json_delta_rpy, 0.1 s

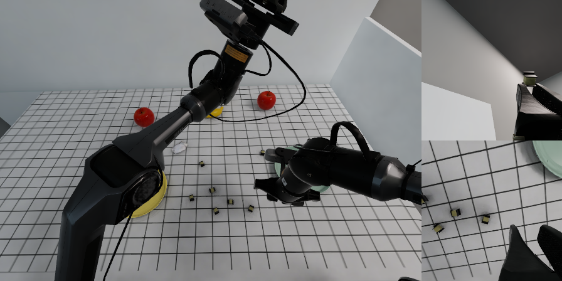R 226 -128 95, 16 4 -99, -20 -98 -7, 30. L 418 -77 532, 17 -43 89, -74 -65 -17, 12. Camera 28 33 583, 63 2 -78, 0 -100 -3

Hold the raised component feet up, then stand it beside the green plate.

{"right": {"position": {"x": -2.1, "y": 3.3, "z": -2.2}, "rotation": {"roll": 0.2, "pitch": -0.5, "yaw": -4.6}}, "left": {"position": {"x": -12.6, "y": 19.1, "z": 25.5}, "rotation": {"roll": -5.1, "pitch": -1.8, "yaw": -0.8}, "grip": 0.00}}
